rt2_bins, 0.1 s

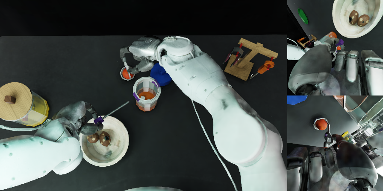R 568 63 92, -20 47 -86, -93 -36 1, 27, tips -52 -73 198, -49 -111 198, -26 -72 102, -8 -80 92, 10 -87 83. L 364 153 158, -9 -44 -89, 76 55 -35, 12, tips -40 87 189, -42 109 190, -23 77 100, -6 82 91, 13 89 80. Camera 243 18 951, 24 -1 -97, -3 -100 0

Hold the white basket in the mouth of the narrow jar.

0 128 128 128 128 128 128 255 128 128 128 128 128 128 128 128 128 128 128 128 128 128 128 128 128 128 128 128 128 255 128 128 128 128 128 128 128 128 128 128 128 128 128 128 128
